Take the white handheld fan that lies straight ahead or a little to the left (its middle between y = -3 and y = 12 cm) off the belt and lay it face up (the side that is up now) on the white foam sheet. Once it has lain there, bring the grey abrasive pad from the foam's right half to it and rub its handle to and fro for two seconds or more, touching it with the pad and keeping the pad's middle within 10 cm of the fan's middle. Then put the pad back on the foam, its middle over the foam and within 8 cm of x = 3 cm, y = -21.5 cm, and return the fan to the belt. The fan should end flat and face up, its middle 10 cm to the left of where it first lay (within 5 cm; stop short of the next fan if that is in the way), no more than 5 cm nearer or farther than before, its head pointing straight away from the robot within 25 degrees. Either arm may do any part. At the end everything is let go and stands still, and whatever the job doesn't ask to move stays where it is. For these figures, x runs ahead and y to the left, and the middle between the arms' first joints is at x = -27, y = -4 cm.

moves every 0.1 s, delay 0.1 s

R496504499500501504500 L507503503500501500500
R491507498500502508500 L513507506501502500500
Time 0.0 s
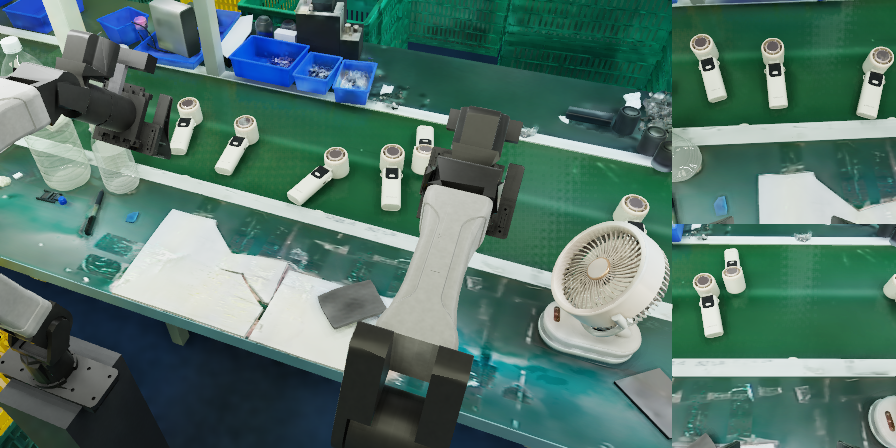C545 R550648399528566570593499463074 L420650448526570566593499464074

R478517495500506520500 L530517516502504499500
R466527492499509530500 L548529524502507498500
R454539487498511541500 L561541532501509498500
R447547484496513548500 L566548535501509498500
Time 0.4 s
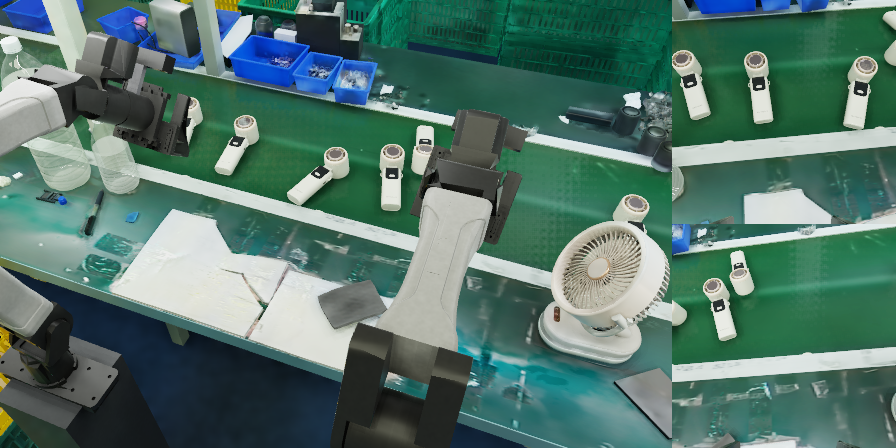C545 R545650400522568570590515459074 L430653452532568566590499457074

R443549483496514552500 L568546538503508497500
R442545485497515553500 L570541539505508496500
R443539488499515553500 L572535541507509495500
R446533491501515551500 L574529544509509494500
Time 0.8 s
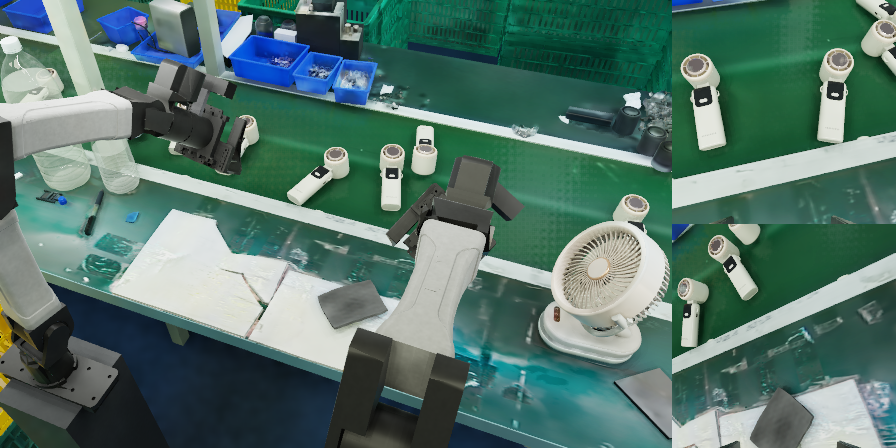C545 R529666394497575566568550446074 L450670461539569561585498447074

R455524496502514544500 L573526542509509494500
R462516498502512537500 L571528539508510494500
R475505503503508526500 L559525530506509496500
R483500504503505518500 L547523523504508497500
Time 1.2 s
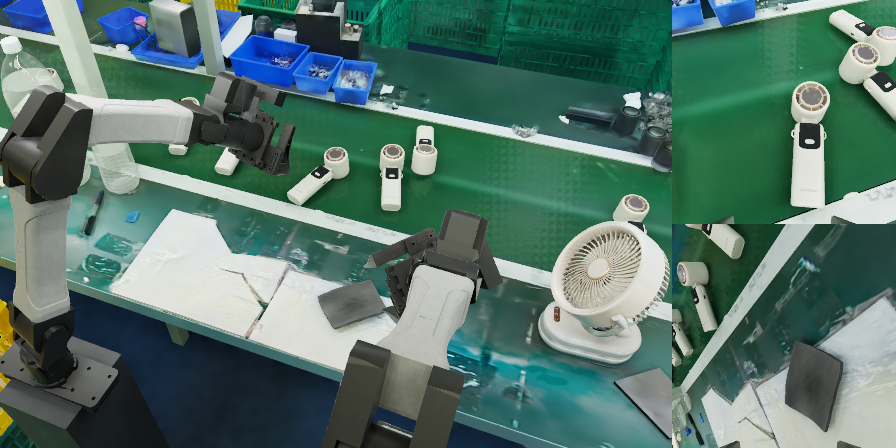C545 R517675390478571566537569438074 L470679473547563562581498441074

R490498503502503511500 L530516513503506498500
R493501500501502507500 L519511507502505499500
R495504497499501505500 L511510502501503500500
R495506496498500504500 L508510500
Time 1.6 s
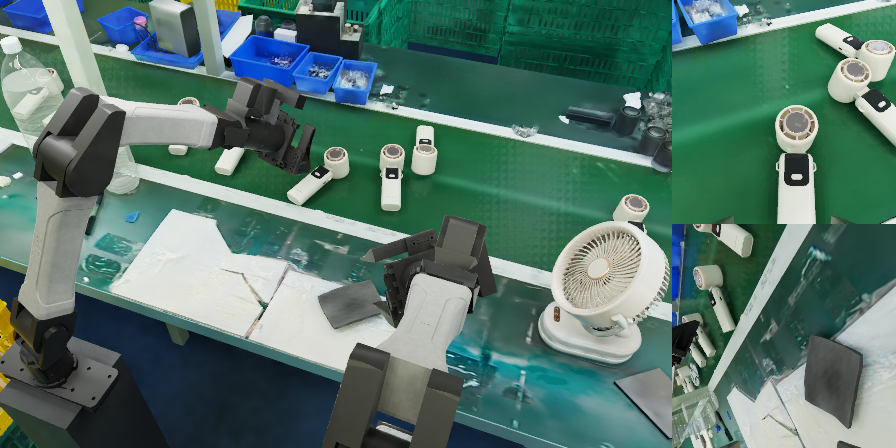C545 R514673393473565571525576440074 L481682479552559562578498437074

R495507495498500504500 L507512498499503501500
R495508495498500503500 L506514497498503502500
R496507495498500503500 L505515497498503502500
R498504497 L505515497498502502500
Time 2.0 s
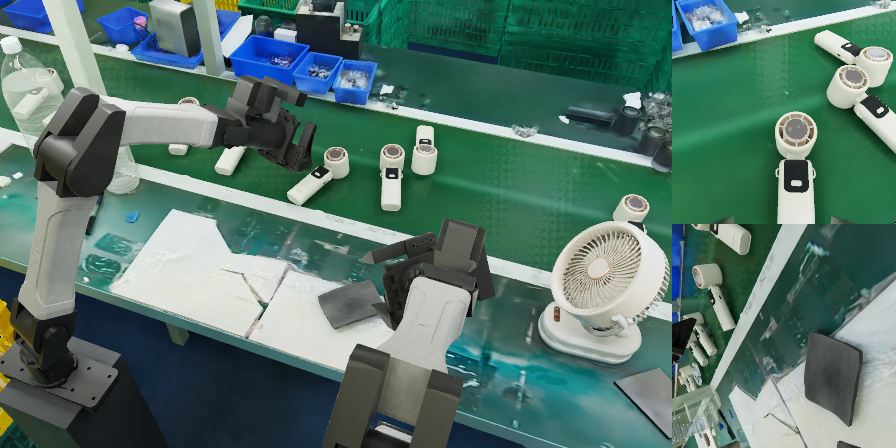C545 R513675392472565570523576439074 L481681480553558562577498437074

L503515496498502502500
L502510496
L501504498
hold
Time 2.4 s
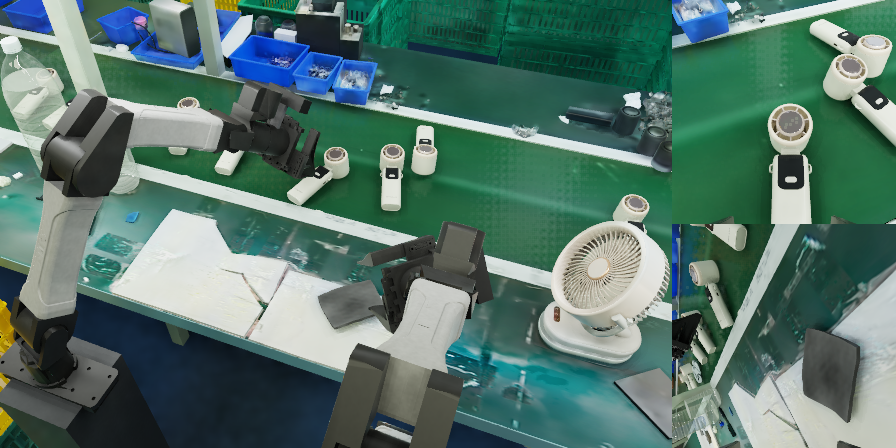C545 R512675392471565570523576439074 L483685479553560560576498435074

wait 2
L501505502
L504510503
L510523507
L515533511
L517536512
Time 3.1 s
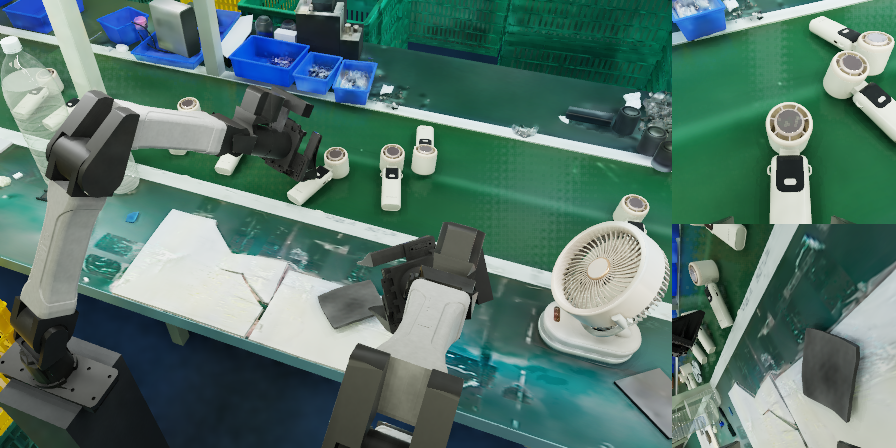C545 R512675392471565570523576439074 L484689480553560560576498435074

L516531512
L512519510
L510509510503498498500
L507501509503498497500
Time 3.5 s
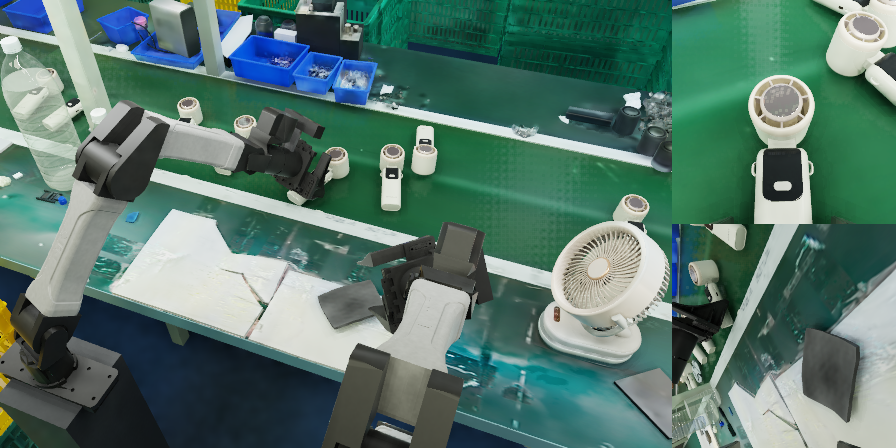C545 R512675392471565570523576439074 L487702481552563558575498434074

L506497508503498497500
L504496506502498498500
L503497505
L502498504
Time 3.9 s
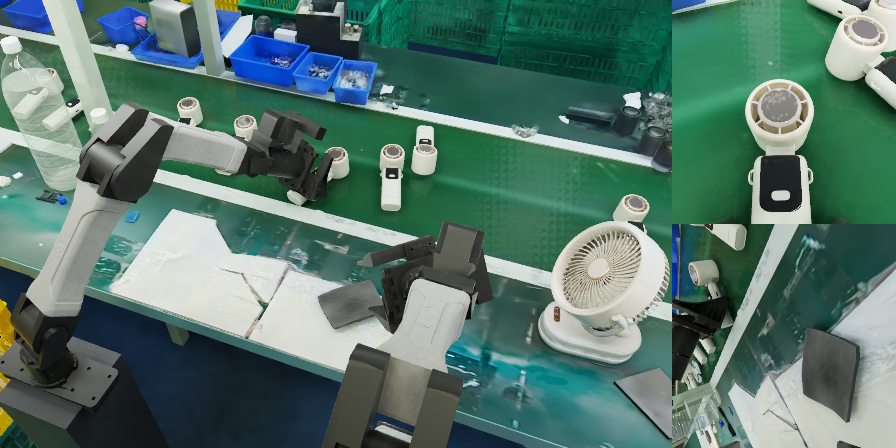C545 R512675392471565570523576439074 L489703482554561559575498434074

L502499503
L501499503501498499460
L501500503500498499460
L500499502500498499460
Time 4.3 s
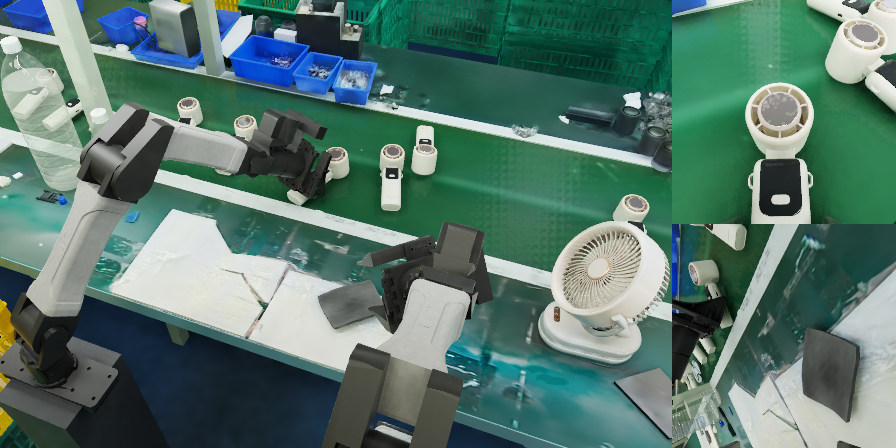C545 R512675392471565570523576439074 L489703483554560559575498434051

L500499501500499500460
L500499500500500500461
L500499500500500500461
L499490497500500500462
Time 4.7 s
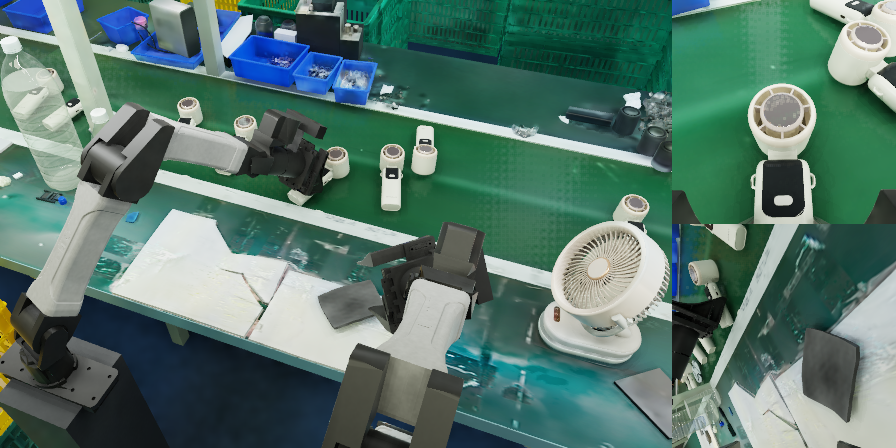C545 R512675392471565570523576439074 L489703483553560560576498435039

L498481493
L495465488
L493450482
L493445481
L495444484
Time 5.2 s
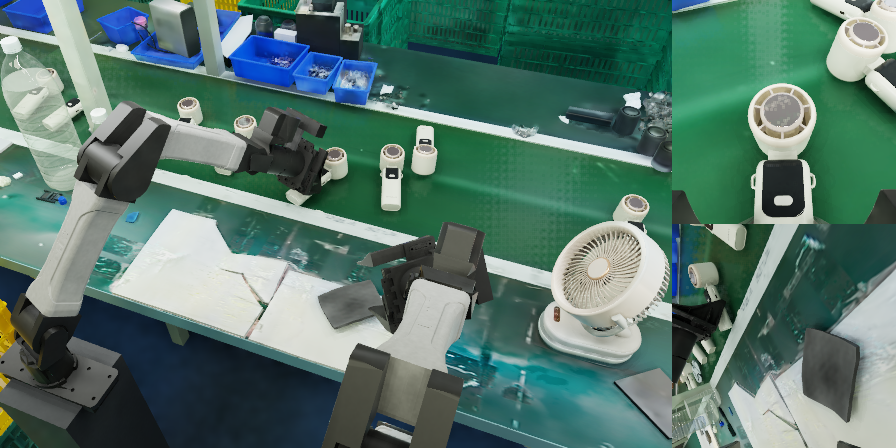C545 R512675392471565570523576439074 L488700480551563559576498435039

L497453492504500497490
L496466496503500497490
L495476497502500498490
L495479497
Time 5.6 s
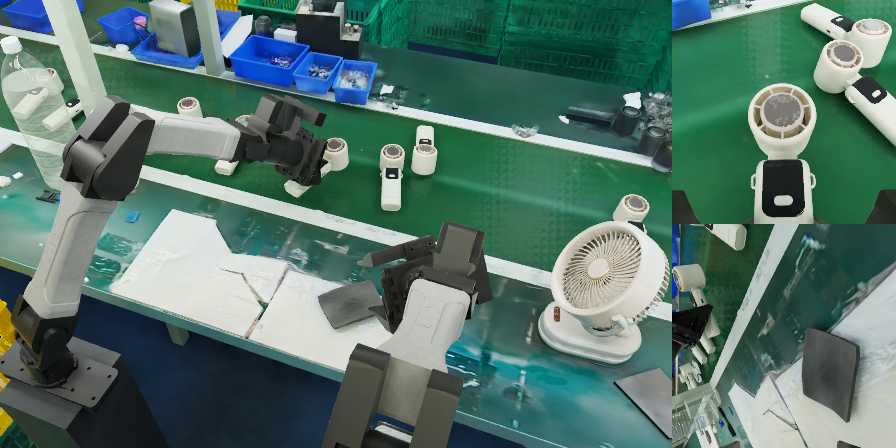C545 R512675392471565570523576439074 L488692478552562559576498435039

L496478498503500498490
L497476500503500497490
L498476501504500497490
L501476503504500497490
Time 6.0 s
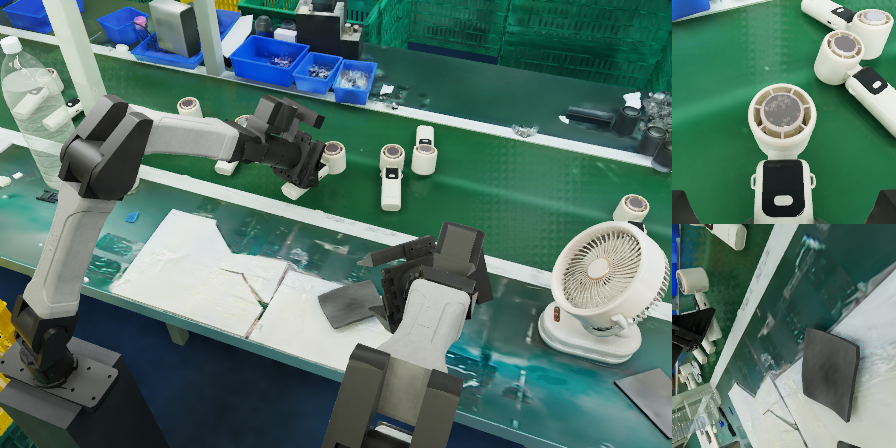C545 R512675392471565570523576439074 L487692477552563558576498435039

L501482503503500497490
L500493503
L500501502
L501505501
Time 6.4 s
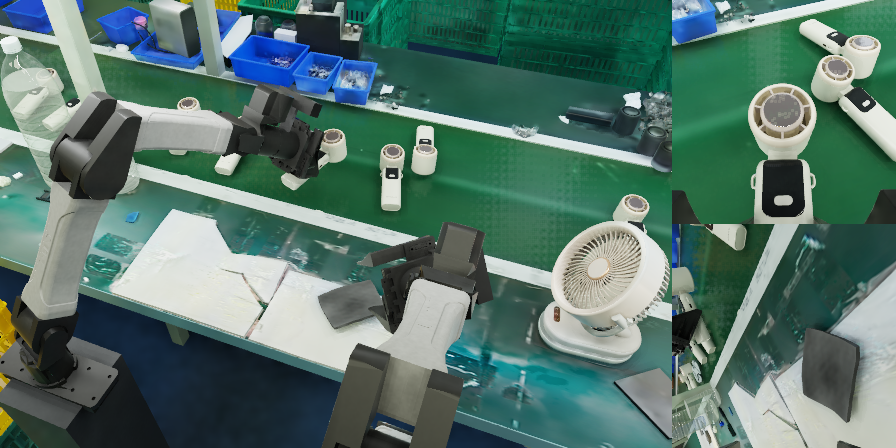C545 R512675392471565570523576439074 L487686477553560560576498435039

L501505501
L501505501
L501505501
L501505501
L501505500
L500505500
L500506500
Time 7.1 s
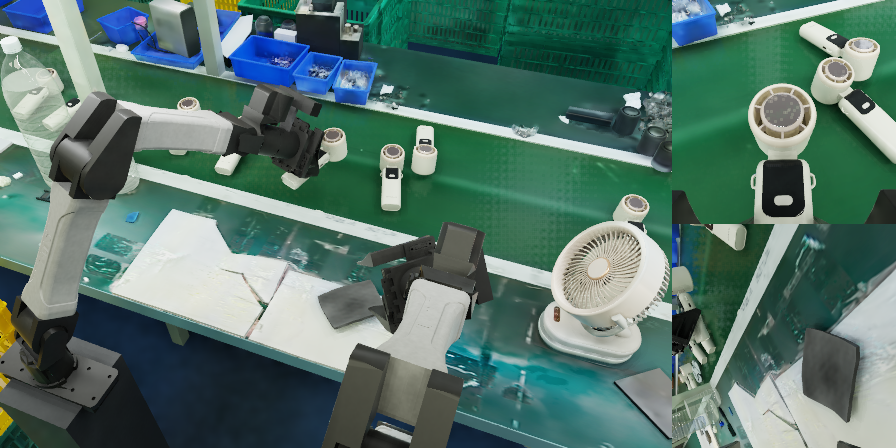C545 R512675392471565570523576439074 L488685477554559560576498435039

L500506500
L500506500
L496506493499497501490
L492506486500495501490
L480505466499488501490
L473495449500482500490
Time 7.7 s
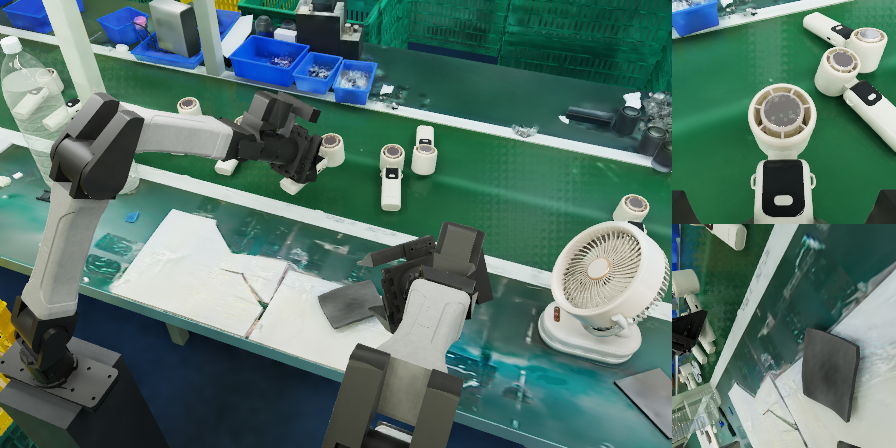C545 R512675392471565570523576439074 L485691475551562560578498437039

L470477436503476497490
L472462437508472493490
L470460441510468492490
L465468442509465492490
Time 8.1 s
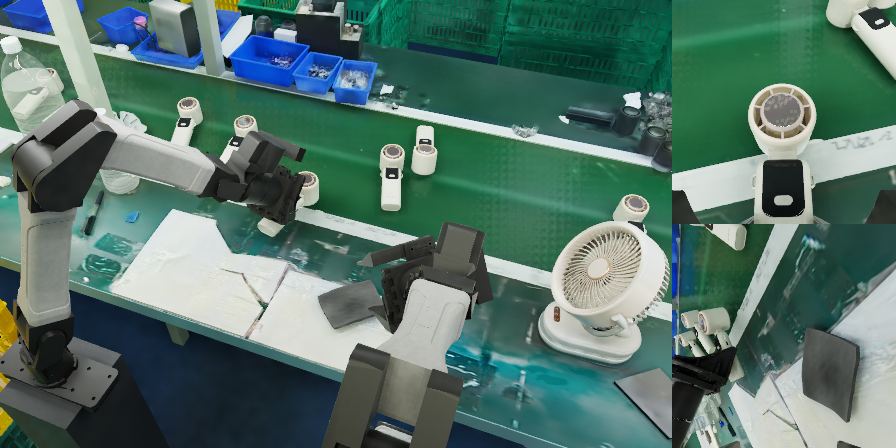C545 R512675392471565570523576439074 L475696454537567564586502449039

L458479441507463494490
L451489437504463497490
L448497441503465500490
L448500447503467501490
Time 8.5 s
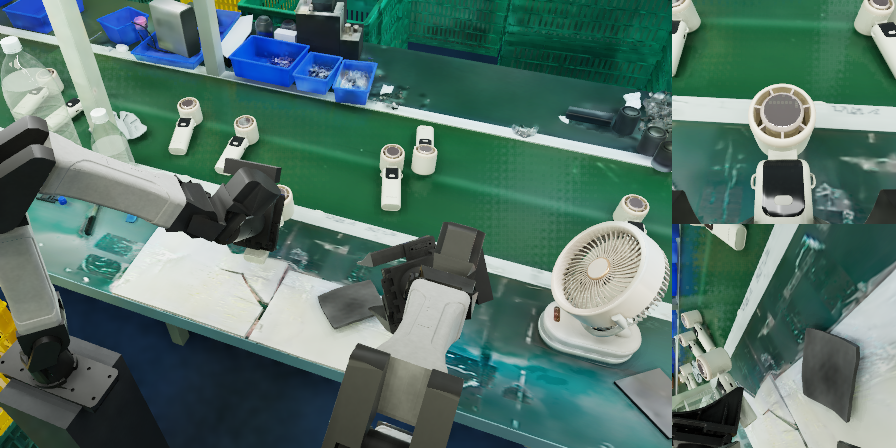C545 R512675392471565570523576439074 L467689429520561577597498477039

L452509461503472502490
L456516472504476503490
L464519486504482504490
L472521495504488504490
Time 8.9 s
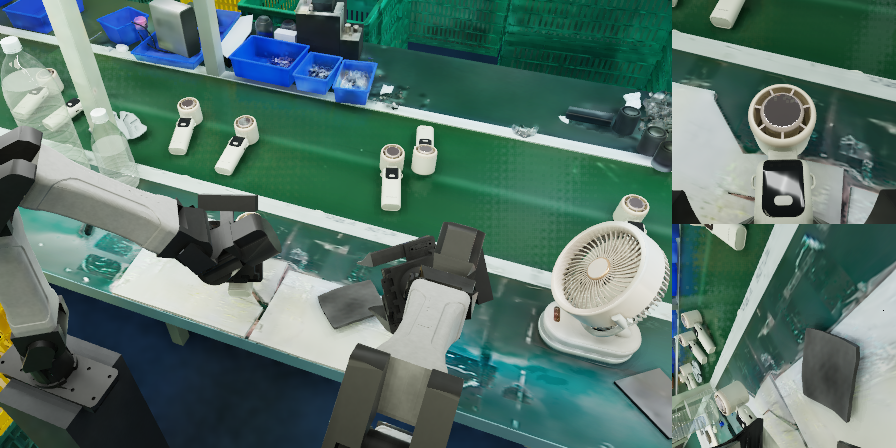C545 R512675392471565570523576439074 L459693415503561579600496499039

L479520500504492504490
L484517502504495504490
L491509503505497502490
L495504504505498502490
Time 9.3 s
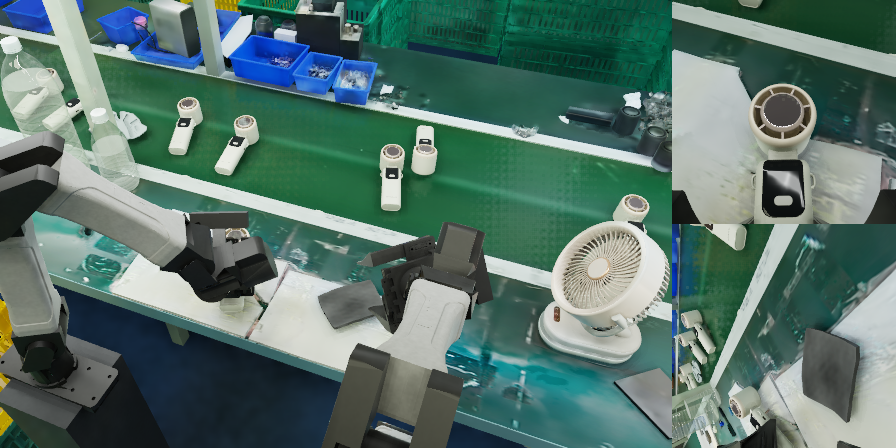C545 R512675392471565570523576439074 L454700414496561579600499506039

L494503502503498502490
L494503501502498503490
L493503501502498503536
L493503501502498503536
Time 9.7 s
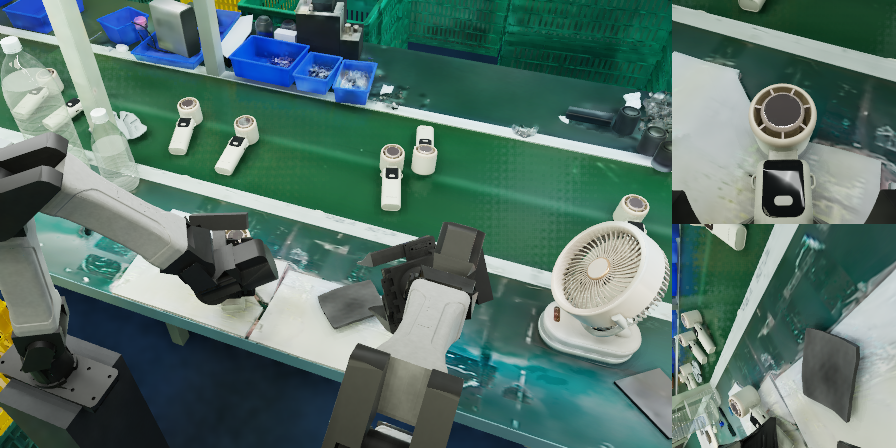C545 R512675392471565570523576439074 L454700414496560580600498506039

L493498501502499503534
L492494500501499504514
L491482500499499504500
L492471500498500504500
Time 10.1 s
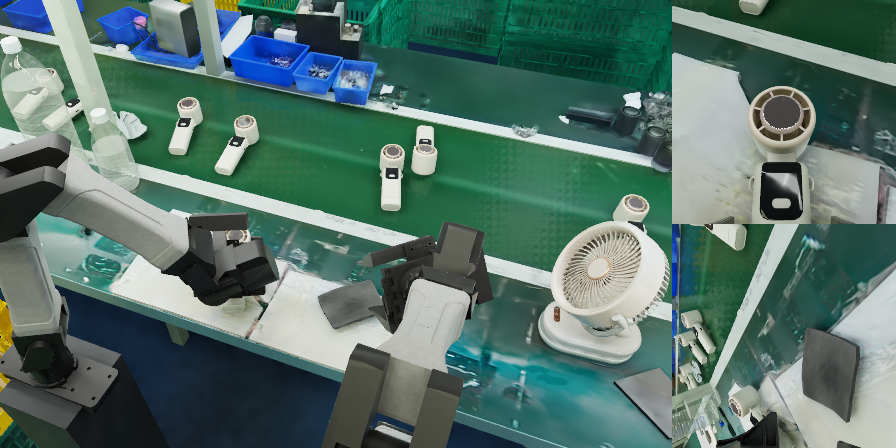C545 R512675392471565570523576439074 L455700415496559581600497507074

R500505500500500500460 L494462504490500502500
R500510500501500500460 L495459506482500501500
R501525499503500501469 L492467510470500503500
R501537500504500502491 L489476507461503504500
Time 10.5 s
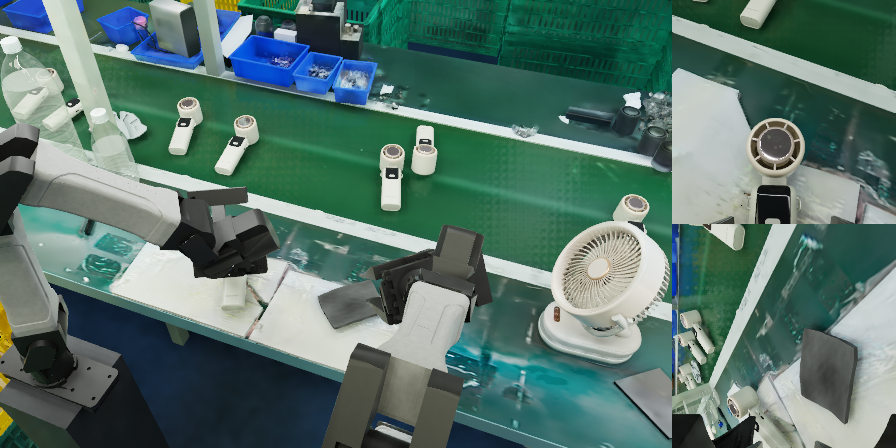C545 R512676391471565570523576439039 L456691417497562578599494509074

R501542501506500503510 L487485502454506505500
R502539504509500502500 L487491495450508506500
R503525509512500501500 L487499487451509507500
R505515513513500500500 L487500480453509506500
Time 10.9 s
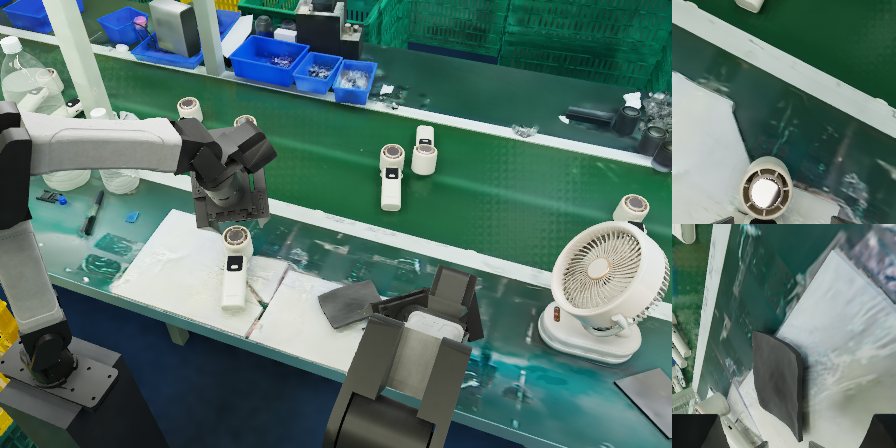C545 R511694387469566569519575437030 L458680430498586551599493516074

R505502515513500500500 L486499474462509505500
R505496514511500500500 L486497473470507504500
R503492511508499500500 L487498473479506504500
R501493508506499501500 L489498477485505504500
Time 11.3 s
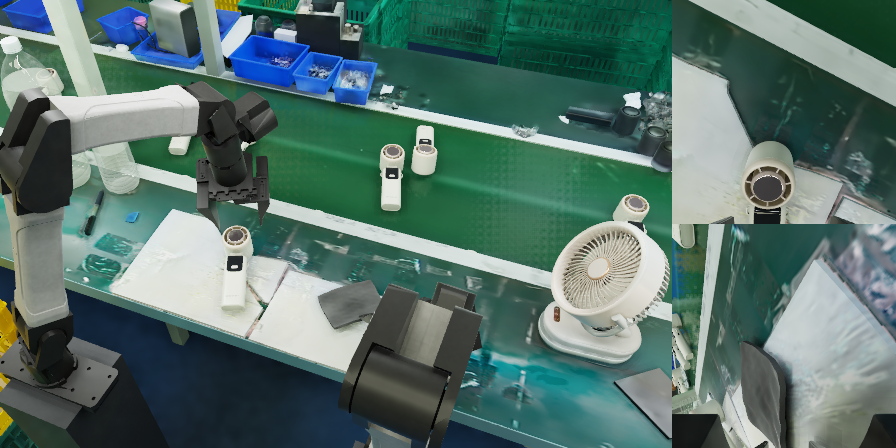C545 R513699389470560574520580443030 L457679430499597523599498513074

R500495504503499501500 L490499482489503504500
R500497502 L491499487492502503500
R499498501 L492499490494502503500
R499498501 L492498491494502503500
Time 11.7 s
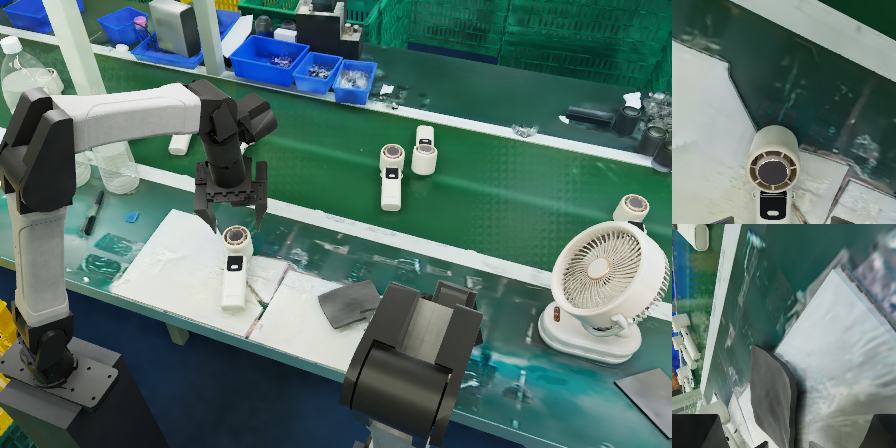C545 R513698391470558576521581446030 L456679427498599517599500511074

R499498501 L493498493495501503500
L495499495497500502500
L497500497
L498501498
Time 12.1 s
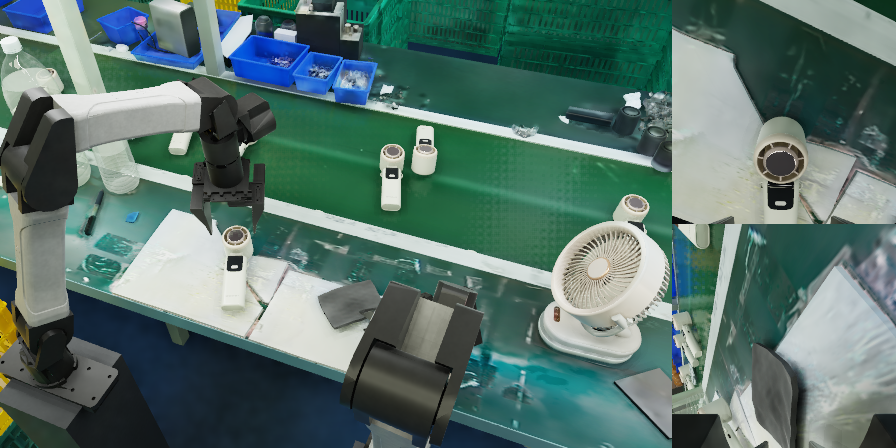C545 R513697391469558576520582446030 L455679425496599513600502510074

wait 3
R501499501
R501501502 L500504502
R501503502 L500507503
R500506503 L499517508
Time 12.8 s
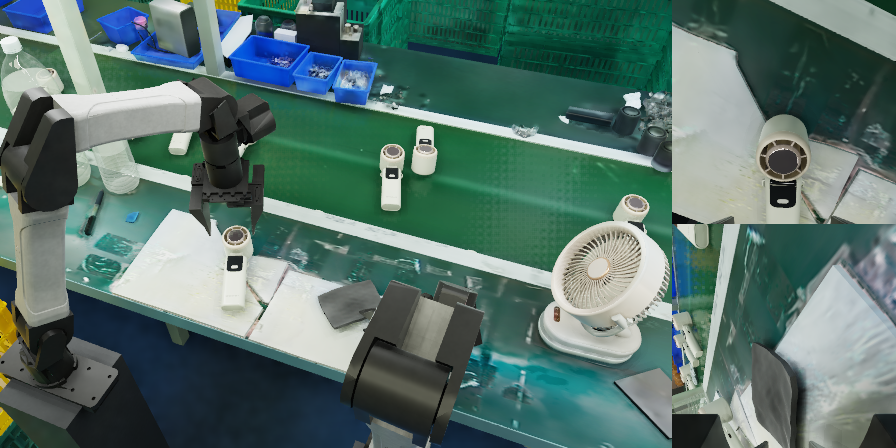C545 R513698391469558576519582446030 L454679425496599512600503510074

R500508504 L499526513500501500500
R500508504 L499534517
R499509504 L501538519
R499508505 L502533518502502498500
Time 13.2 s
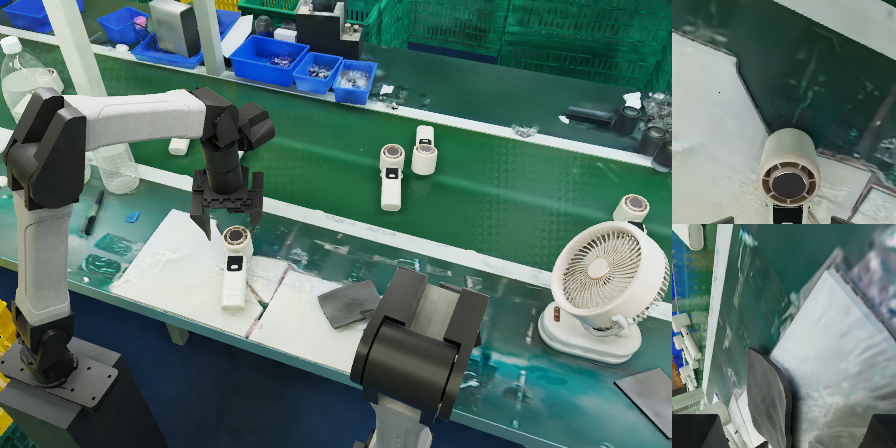C545 R513700392468557576519582446030 L453686427494599511599505510074

R498508506 L504528517502502497500
R497508507 L505519514503502497500
R495507508498501498500 L505513511502501498500
R495506509497502498500 L504508507
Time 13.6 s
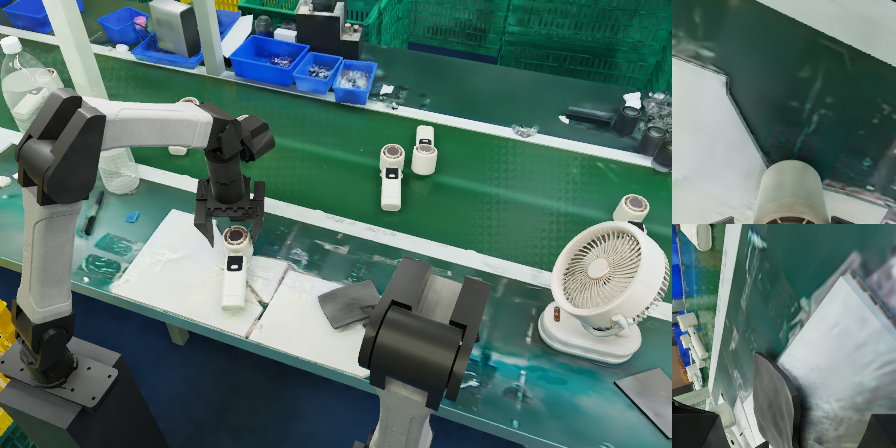C545 R512699394468554577518584449030 L452694431495599511600504509074

R496506510497502498500 L503505504
R496506509497502498500 L502504503
R497506508497502498500 L502503503
R498506504497501498470 L502503503501501499460
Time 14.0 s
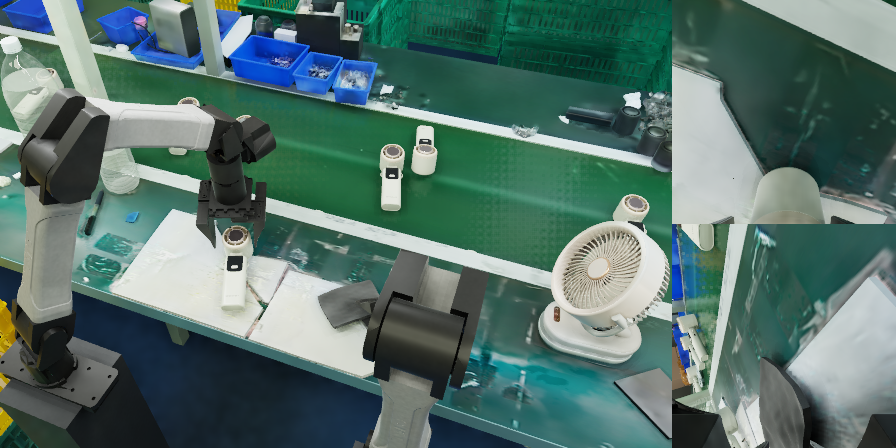C545 R511699398468555577518584448030 L453695432495599511600504509074

R499506502497501498470 L501503503501501499460
R499505501497501498483 L501503502501500499460
R499506500497501498494 L500502501501500500460
R499506499497501499494 L500502501501500500460
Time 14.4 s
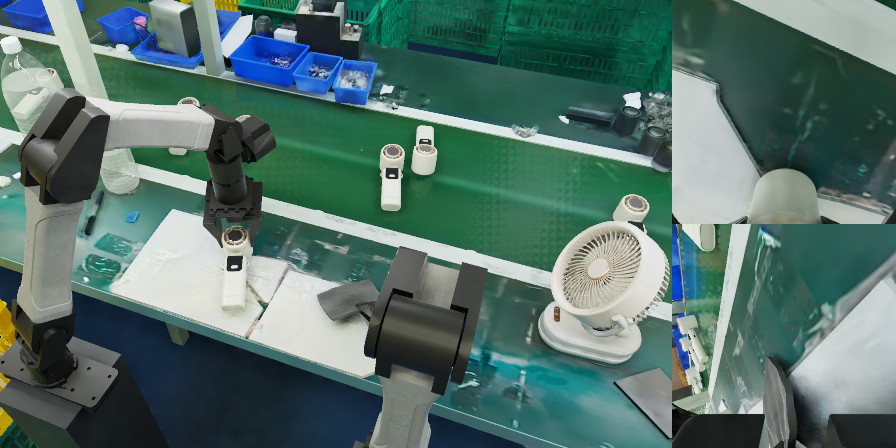C545 R511700399469555577519584448006 L453695432497599512600503508051

R499505498497501499494 L500502501500500500460
R497493491497501499494 L501502501
R494482484497501499494
R491467475
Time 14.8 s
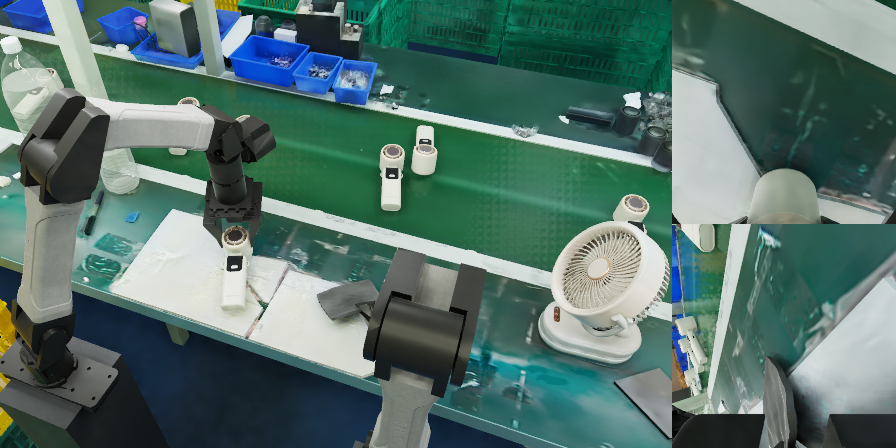C545 R511698399470555577519583448006 L453695432497599512600503508051

R488459469
R487468467494500502495
R487478468492499503495
R490492476490499503495
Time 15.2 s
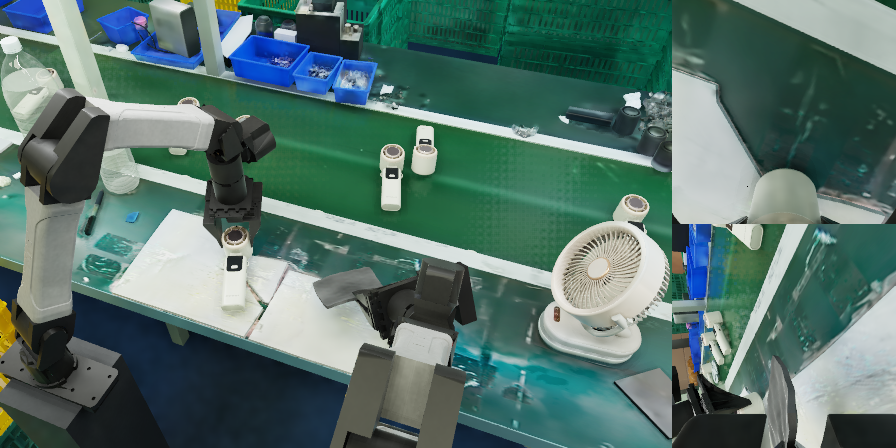C545 R509683393472552581521586453006 L453695432497599512600502508051

R492499482491499503495
R494503488493500502495
R496502492496500501495
R498498496
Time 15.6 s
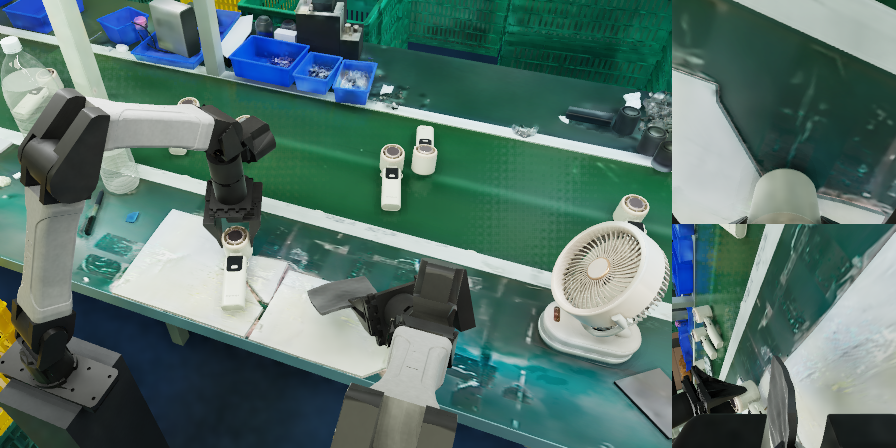C545 R507682388470557576519582446006 L453695432497599511600502508051

R499497498
R499496499
R499496500
R499496501
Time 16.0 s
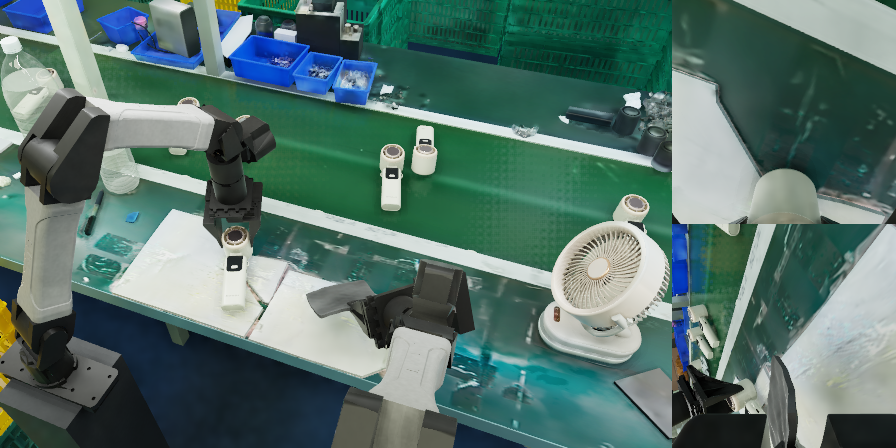C545 R506682387470558576519581445006 L453695432497599511600502508051

R499497501
R500498501
R500498501
hold
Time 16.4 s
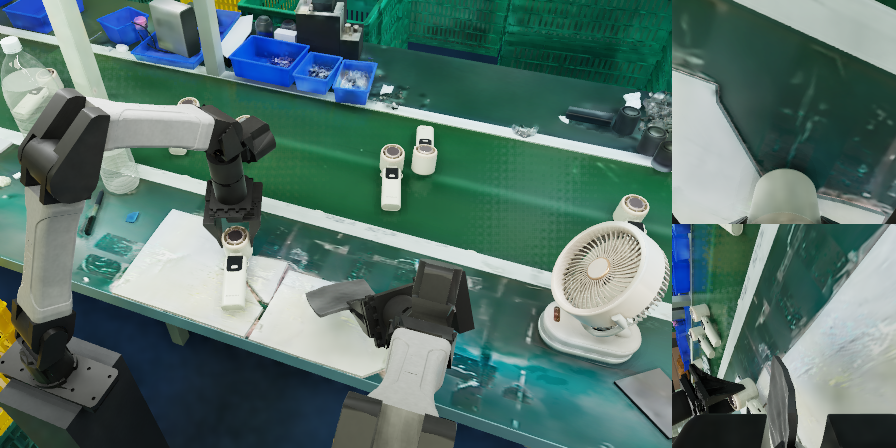C545 R506682388470558576519582445006 L453695432497599511600502508051

hold
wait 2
R493500502
R486499503
R466499508501499501495
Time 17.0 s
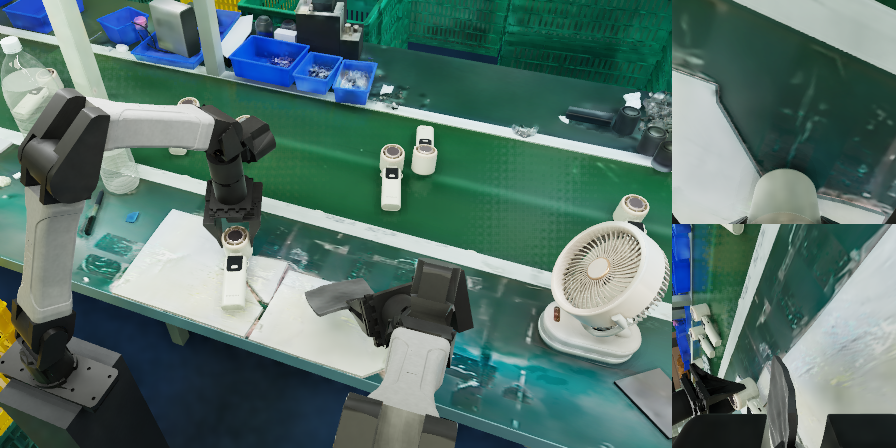C545 R505682388470558576520581445006 L453695432497599511600502508051

R453498514
R441499519503502501495
R439501524503506501495
R440500529504510502495
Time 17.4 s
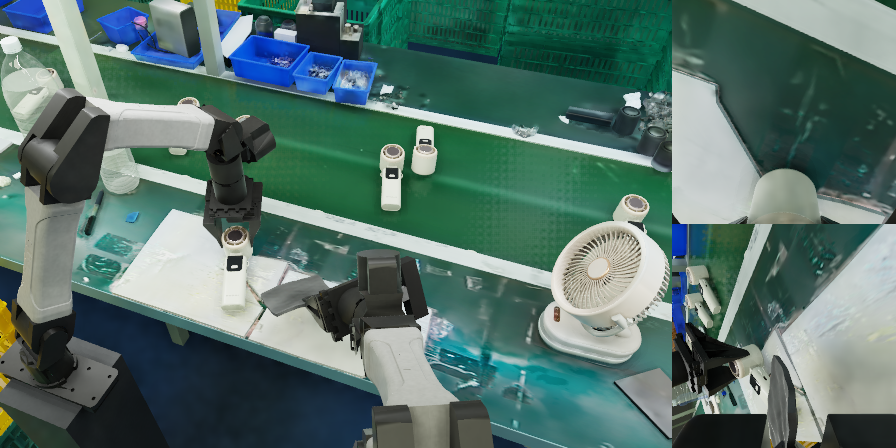C545 R485682388462558572525581447006 L453695432497599511600502508051

R440493534506511502495
R447486537508512503495
R452484536509511504495
R468491529507510504495
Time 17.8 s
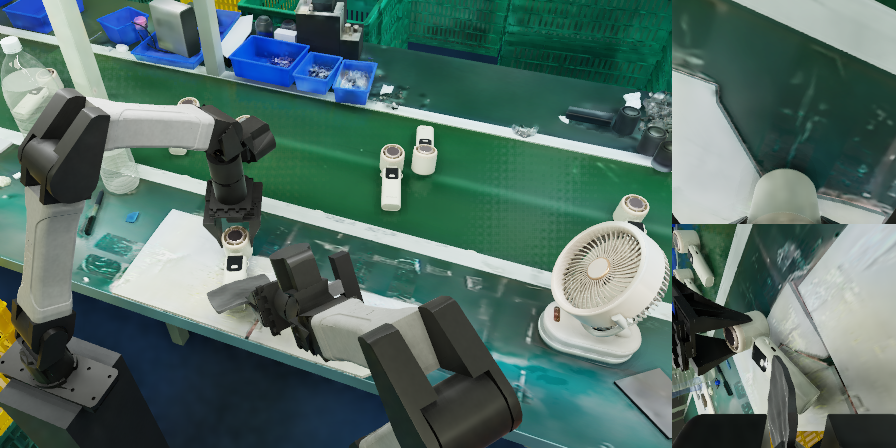C545 R465684392462560571527580447006 L453695432497599511600502508051

R479501521505508503495
R493514513503506502495
R499521509502505501495
R501523503502503501495
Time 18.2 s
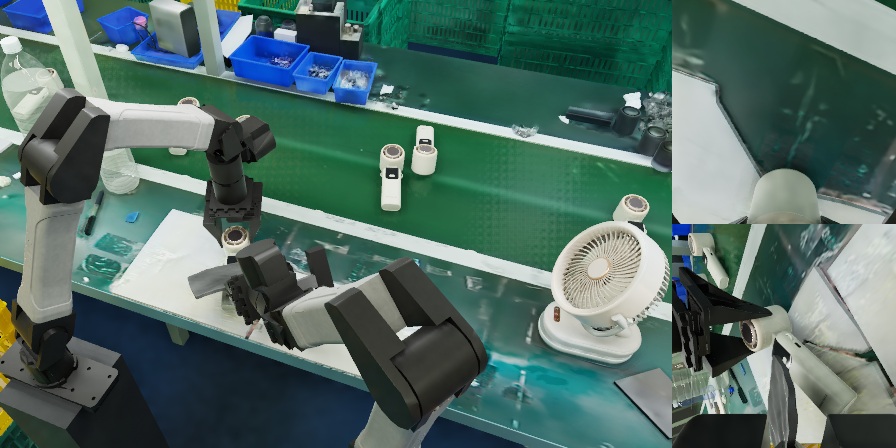C545 R455684399466555576522583449006 L453695432497599511600502508051

R503525496
R503524487
R503519483
R503514484
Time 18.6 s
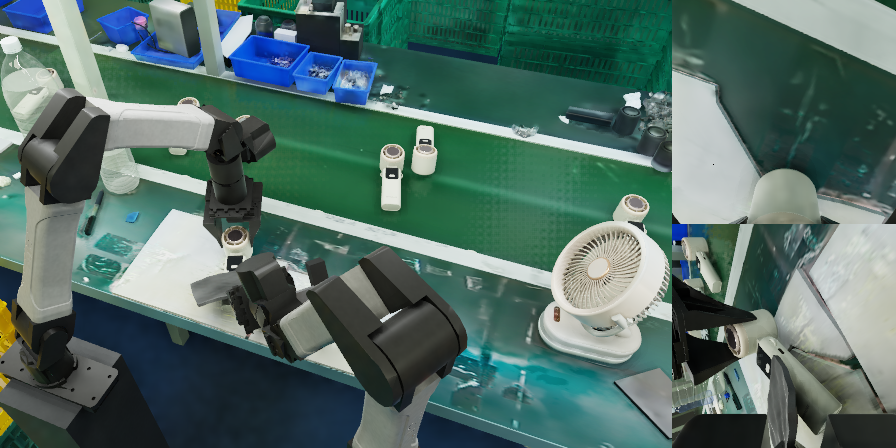C545 R455689399467555577521584450006 L453695432497599511600502508051

R504514485
R505512489
R505512491
R505511492
